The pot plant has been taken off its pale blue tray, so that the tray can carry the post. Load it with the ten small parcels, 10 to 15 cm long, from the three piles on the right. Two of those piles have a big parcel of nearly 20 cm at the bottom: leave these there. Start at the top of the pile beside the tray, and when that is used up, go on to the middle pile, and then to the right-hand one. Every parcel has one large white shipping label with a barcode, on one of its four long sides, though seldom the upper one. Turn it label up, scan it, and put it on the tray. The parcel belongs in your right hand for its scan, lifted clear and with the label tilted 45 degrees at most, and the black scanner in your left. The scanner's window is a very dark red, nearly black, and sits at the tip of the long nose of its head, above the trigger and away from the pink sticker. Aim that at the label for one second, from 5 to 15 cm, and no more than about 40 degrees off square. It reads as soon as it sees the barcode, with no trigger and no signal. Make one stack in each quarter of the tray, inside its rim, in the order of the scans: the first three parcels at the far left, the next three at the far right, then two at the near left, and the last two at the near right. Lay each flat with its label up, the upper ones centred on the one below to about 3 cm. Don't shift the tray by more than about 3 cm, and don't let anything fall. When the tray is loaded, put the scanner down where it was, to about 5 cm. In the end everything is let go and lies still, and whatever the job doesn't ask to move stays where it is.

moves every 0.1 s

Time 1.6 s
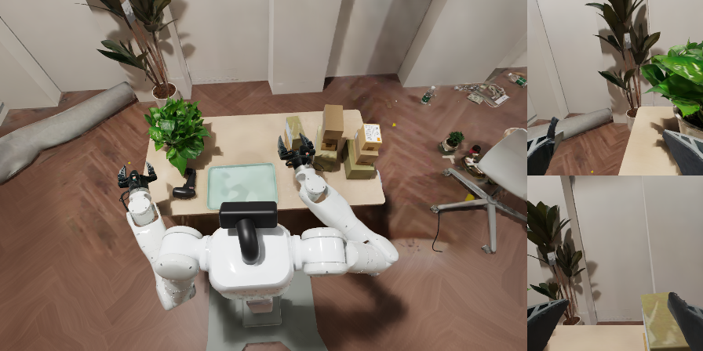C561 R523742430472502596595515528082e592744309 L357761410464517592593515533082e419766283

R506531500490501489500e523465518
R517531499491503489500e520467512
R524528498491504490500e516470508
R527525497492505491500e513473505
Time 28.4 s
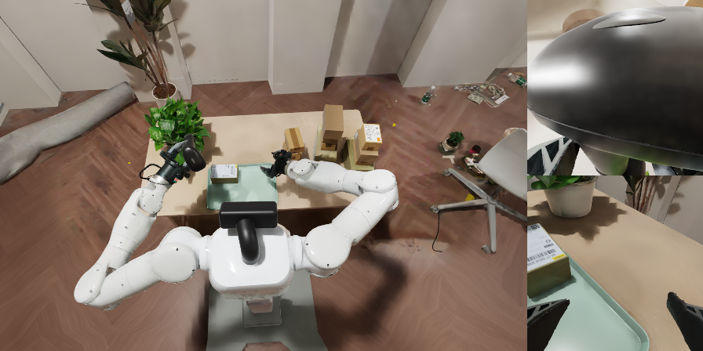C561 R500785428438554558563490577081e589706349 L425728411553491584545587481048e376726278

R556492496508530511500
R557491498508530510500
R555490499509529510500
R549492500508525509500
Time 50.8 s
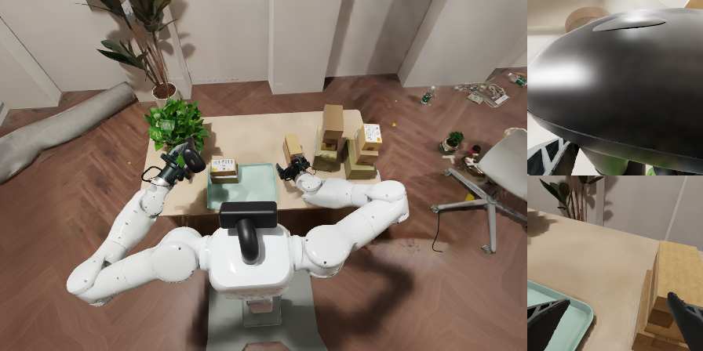C561 R524786429466541585591494540080e595709340 L424733412552490585549585480049e373720282

R548512501505525508500
R534508502503517505500e502515492
R523508501501511503500e502512493
R512504501501506502500
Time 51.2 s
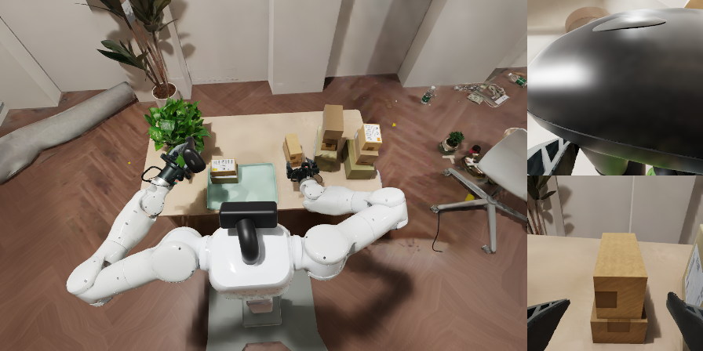C561 R536789430482535592598500519080e596714337 L424733412552490585549585480049e373720282

R505503499
hold
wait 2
R500501505500500500492
R499503509500500500492
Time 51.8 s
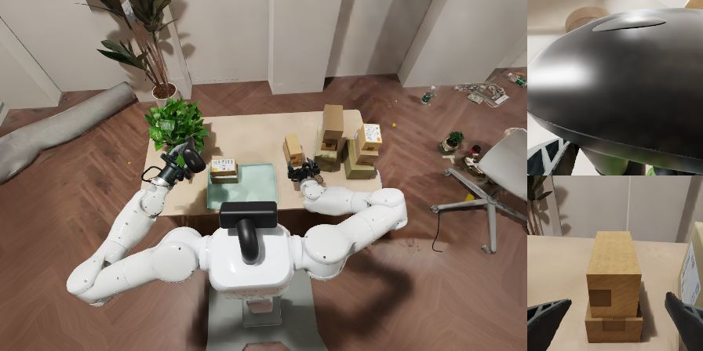C561 R537789431483534592598500518076e596715338 L424733412552490585549585480049e373720282

R496506518501500500495
R494509524
R493510527
R493510527
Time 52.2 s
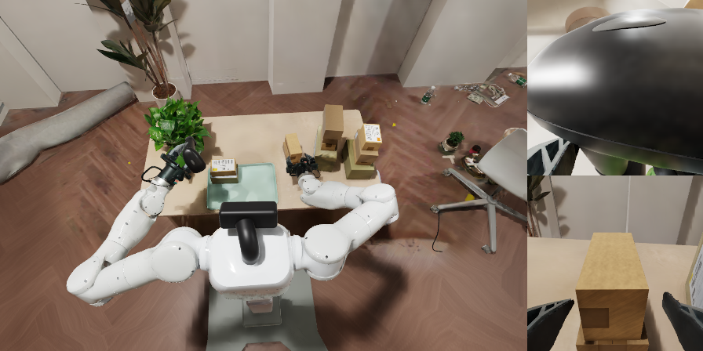C561 R536793440484534593598500518073e591718343 L424733412552490585549585480049e373720282

R493509525
R493509523
R495507517
R496505511
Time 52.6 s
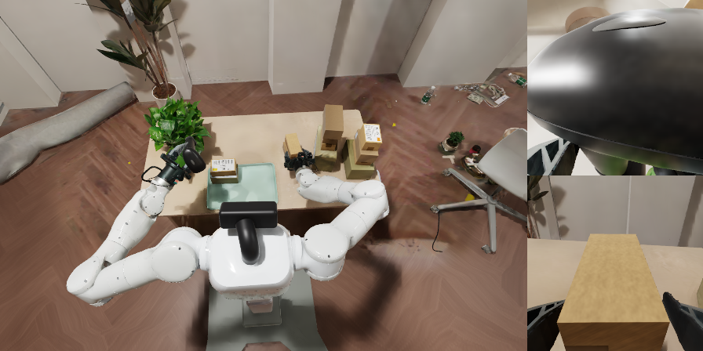C561 R534795449483533593598500518073e586720347 L424733412552490585549585480049e373720282

R497503505500500500460
R498502501500500500460
R498501500500500500460
R499501500499500500460
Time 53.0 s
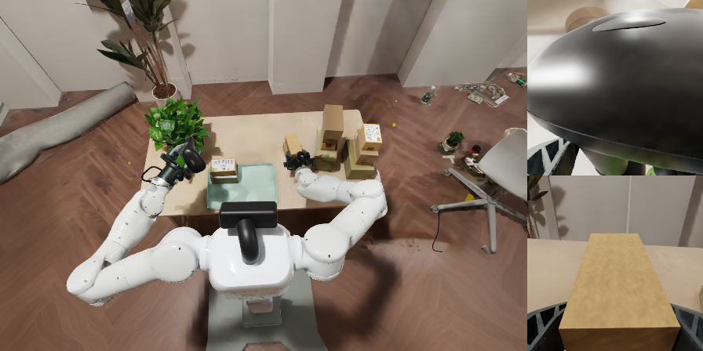C561 R533796449484533593598500518056e585721348 L424733412552490585549585480049e373720282

R499501500499500500460
R499501500500500500460
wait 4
R500497499
R500494500
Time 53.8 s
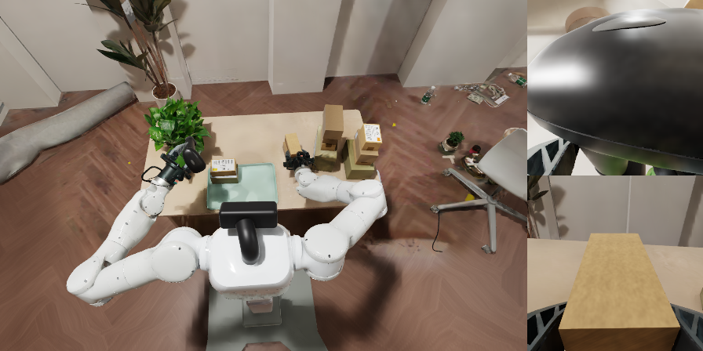C561 R533796449484533593598500517056e585721348 L424733412552490585549585480049e373720282

R501487504504506503490
R503480509508512505490
R496479512511519510490
R494480515513524514490
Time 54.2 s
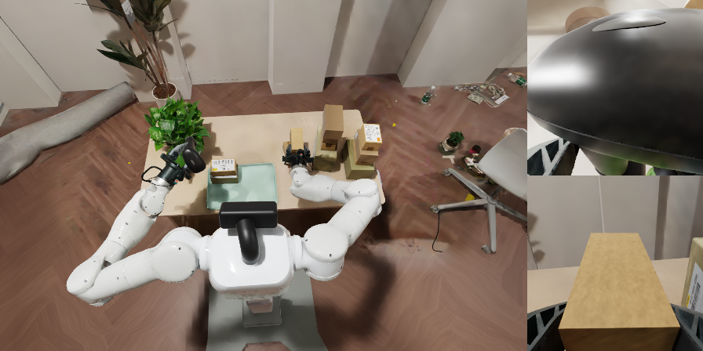C561 R536789452499524597600506499056e581723350 L424733412552490585549585480049e373720282

R489482514508527518490
R487483513504529521490
R482480509499526524490
R480482505494523527490e474507510
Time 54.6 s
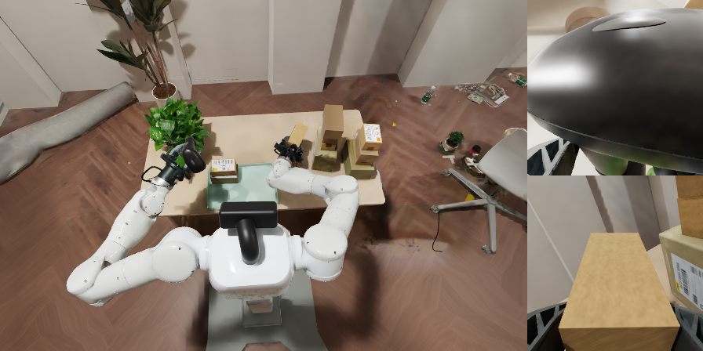C561 R532784456533524591586534461056e566729357 L424733412552490585549585480049e373720282

R483480501491519529490e487502505
R485484496488516531490
R487486490487513532490
R487483489488512533490
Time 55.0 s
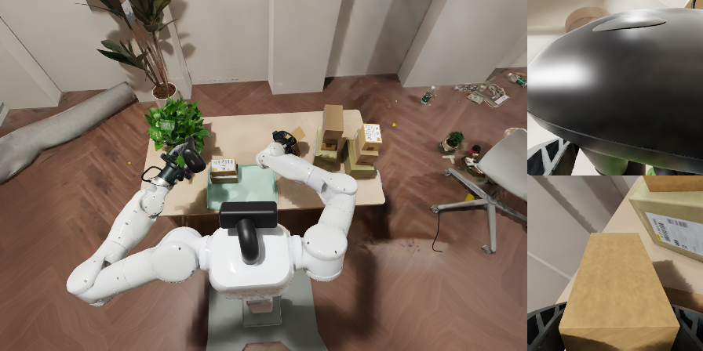C561 R525778453534560573548555432056e564729358 L424733412552490585549585480049e373720282

R494485485489512534490
R498489482489512534490
R506495476489512533490
R510497473490512532490
